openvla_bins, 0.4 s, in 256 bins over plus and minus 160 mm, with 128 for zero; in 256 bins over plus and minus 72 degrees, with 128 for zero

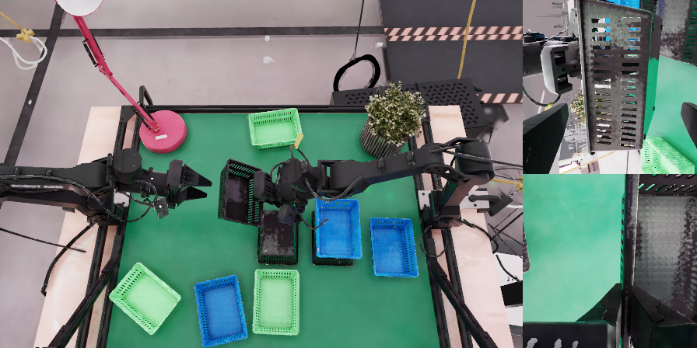R -10 63 959, -78 23 58, -63 -32 -71, 3. L -137 36 908, 96 14 22, -26 37 89, 77. Camera 1049, -3 -40 -92

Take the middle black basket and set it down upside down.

128 128 127 128 128 127 0 150 132 132 128 128 128 254
